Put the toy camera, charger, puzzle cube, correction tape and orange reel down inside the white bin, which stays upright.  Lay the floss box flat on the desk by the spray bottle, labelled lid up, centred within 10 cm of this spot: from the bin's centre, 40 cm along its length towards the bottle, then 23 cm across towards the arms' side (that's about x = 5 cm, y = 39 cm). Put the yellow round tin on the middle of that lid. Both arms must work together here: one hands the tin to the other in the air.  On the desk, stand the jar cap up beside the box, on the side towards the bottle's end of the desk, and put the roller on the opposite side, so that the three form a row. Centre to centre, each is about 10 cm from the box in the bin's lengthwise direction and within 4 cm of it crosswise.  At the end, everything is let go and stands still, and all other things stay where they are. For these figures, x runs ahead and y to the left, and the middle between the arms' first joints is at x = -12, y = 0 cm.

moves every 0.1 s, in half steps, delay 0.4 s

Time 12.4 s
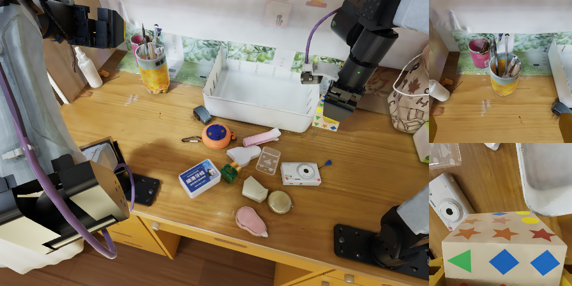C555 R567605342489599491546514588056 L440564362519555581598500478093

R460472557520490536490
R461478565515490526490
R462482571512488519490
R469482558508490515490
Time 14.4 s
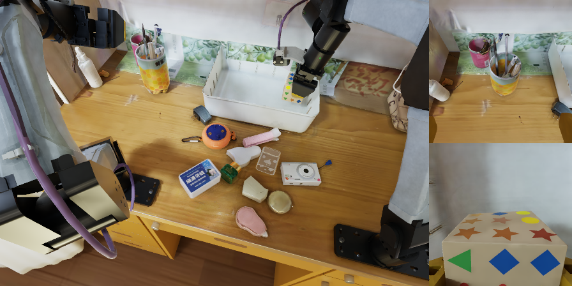C555 R557619375481598503531503595056 L440564362519555581598500478093

R494496499506498503490
R494494497504498502490
R493492495
R495498491
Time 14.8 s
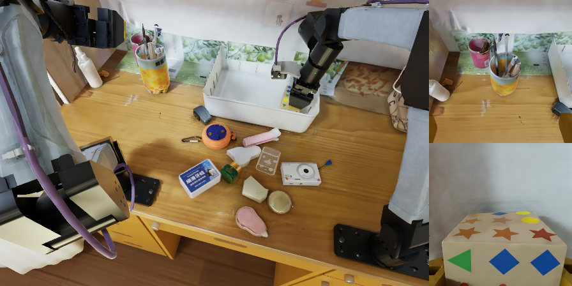C555 R557628374482598503531503595056 L440564362519555581598500478093

R496500486
R497500488
R497502488
R497504488
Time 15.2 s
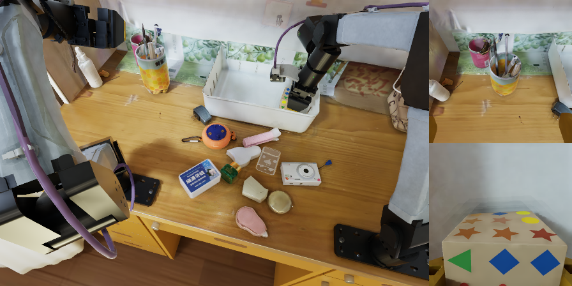C555 R557630375481598505531501595056 L440564362519555581598500478093

R497504488
R497504488
R497504488
R497504488
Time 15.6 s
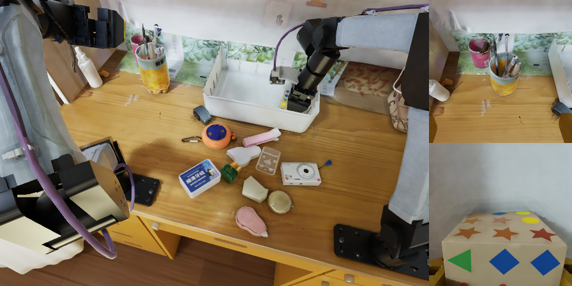C555 R557632374481598505531501595056 L440564362519555581598500478093

R497504488
R497502488
R497504488
R497504488
R497504488498498500518
R497504488498498500518
R497502488498498500516
R497496488
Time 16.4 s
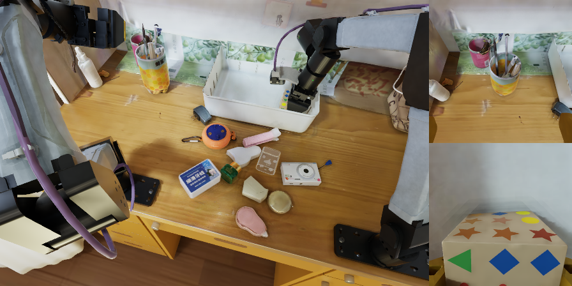C555 R557632374481598506531500595056 L440564362519555581598500478093

R496496486
R498496484
R498470484494504501500
R498442484494510501500
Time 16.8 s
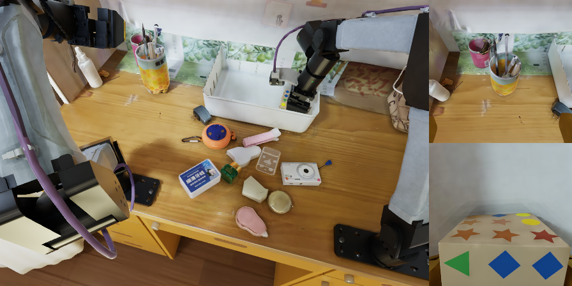C555 R557633375481598507531499595072 L440564362519555581598500478093

R498430486494524503500
R498422486494540503500
R502424484494550503500
R502426484494556503500
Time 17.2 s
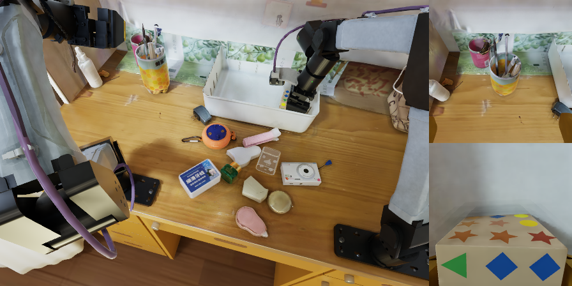C555 R556632375481598507531499595072 L440564362519555581598500478093

R502430486494560503500
R504430485496562502500
R506430485496562504500
R509430487498562504500
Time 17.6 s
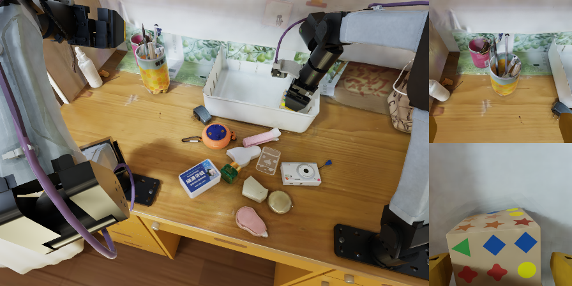C555 R557627375481598509546500589072 L440564362519555581598500478093

R511432489498562504468
R513434488496564502468
R515436488496564502483
R519436488498562504500
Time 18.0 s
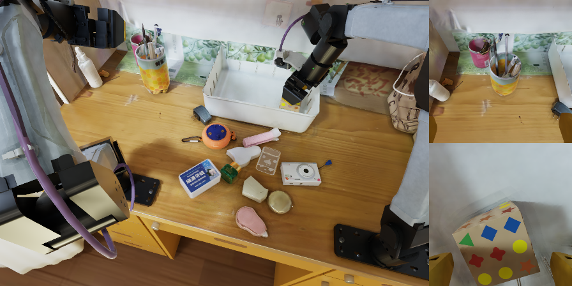C555 R557622375483598513568502573072 L440564362519555581598500478093

R523438487500562504500
R527438489500562504500
R533446490500564502500
R539454491500564502500
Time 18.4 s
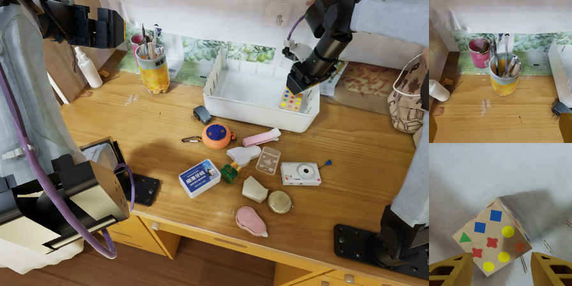C555 R559618376486598516586504551041 L440564362519555581598500478093

R541458491502564502500
R545460493502566502500
R551464492502564502500
R551470490500558502500
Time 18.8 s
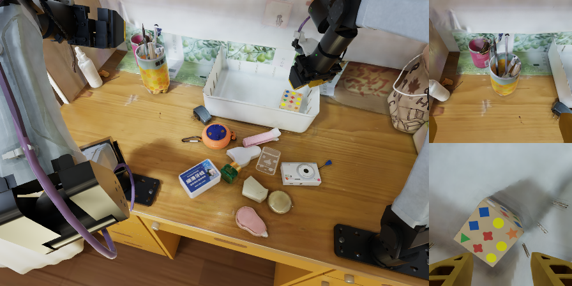C555 R561614376489598520596505527041 L440564362519555581598500478093

R545474487500548500500
R541476485500538500500
R536478484500530498500
R537480486500524498500
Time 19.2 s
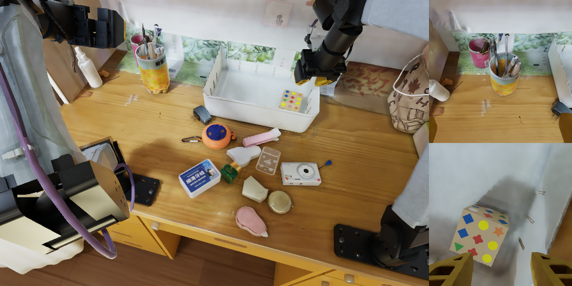C555 R564612377494597523600506500041 L440564362519555581598500478093

R539480485500522498500
R535478486500518498500
R529478487500514498500
R523476487502512498500
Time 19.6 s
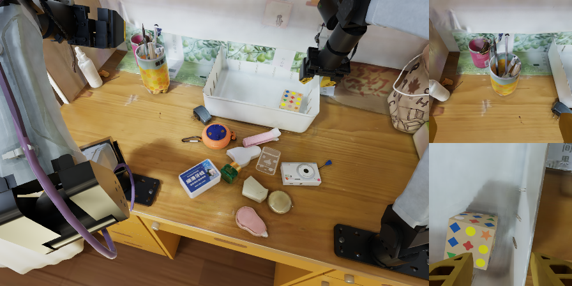C555 R568612377497597523599507485041 L440564362519555581598500478093

R518476486502510498500
R518476486502508498500
R518474486502508500500
R517474488502508500500
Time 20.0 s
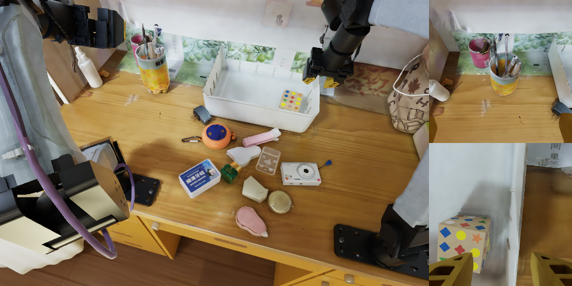C555 R570613377498597523598506480041 L440564362519555581598500478093

R517474488502508500500
R517474488502508500500
R517474488502508500500
R517474488502508500500
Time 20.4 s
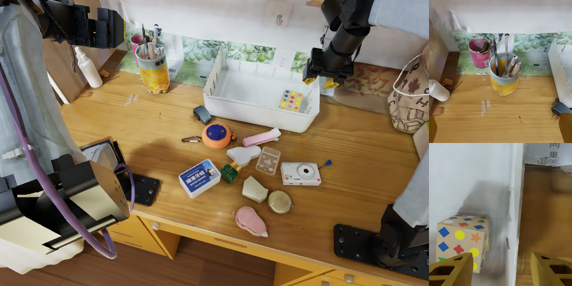C555 R570613377498597522598506480041 L440564362519555581598500478093

R515478488500506498500
R511488489
R505500491
R503502494
R504502496
R502502496
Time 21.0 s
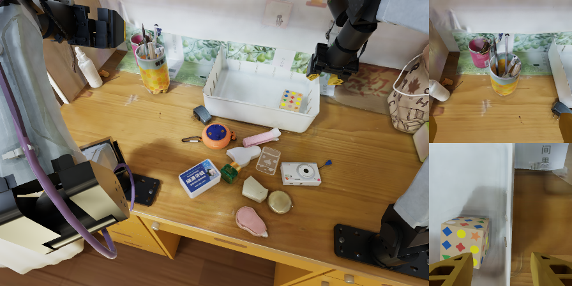C555 R572609377498597526597508477041 L440564362519555581598500478093

R502502498
R504502498
R504502498
R502502498
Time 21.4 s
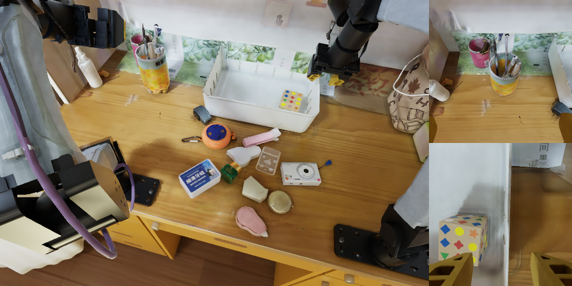C555 R572609376499597525597507477041 L440564362519555581598500478093

R502502496
R502502498
R502502498
R502502498
R504502498
R504520500
R506536501
R506538501
R505542505
R502540514
R502542516
R502542516
R500534516
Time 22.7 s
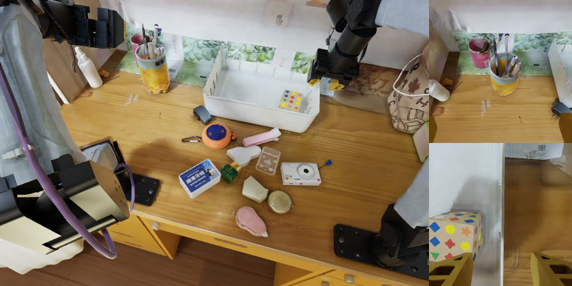C555 R573612374500598522597506476041 L440564362519555581598500478093

R500536514
R499538512
R501544510
R501546510
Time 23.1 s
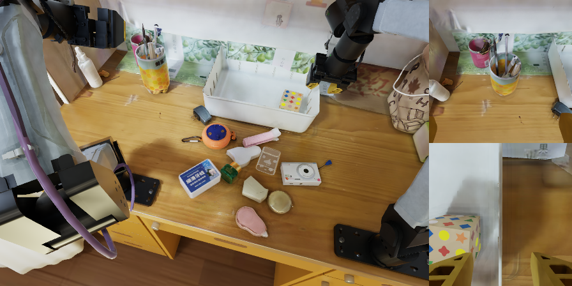C555 R573615375500597523597506476041 L440564362519555581598500478093

R501544510
R499540510
R499536508
R501536508496500498495
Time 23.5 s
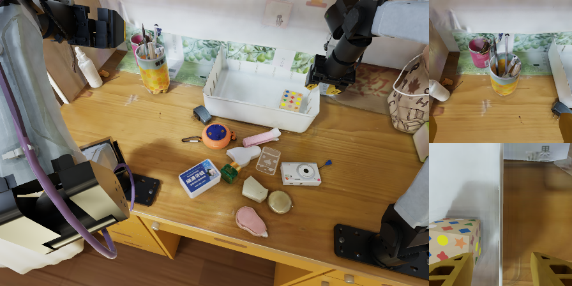C555 R573617375499597524597507476041 L440564362519555581598500478093

R501536506496500498495
R501538506496498498495
R500536504496500498495
R501534506496500498495
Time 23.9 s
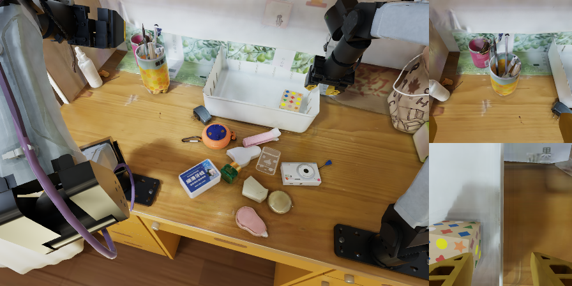C555 R573618376499597525597507476040 L440564362519555581598500478093

R501532506496498498495
R501532506496500498495
R501532506496500498495
R501532506496498498495
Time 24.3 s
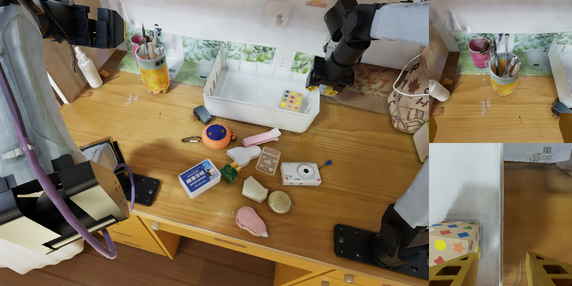C555 R573618376499597526597507476032 L440564362519555581598500478093

R501532506494498499495
R501532506494500499495
R500532504494498499495
R500532504494498499495
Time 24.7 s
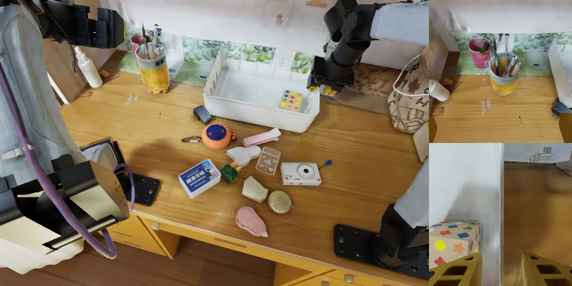C555 R573618376499597526597507476026 L440564362519555581598500478093

R501532506494498499495
R500532504494498499495
R500532504494498499495
R500532504494498499495
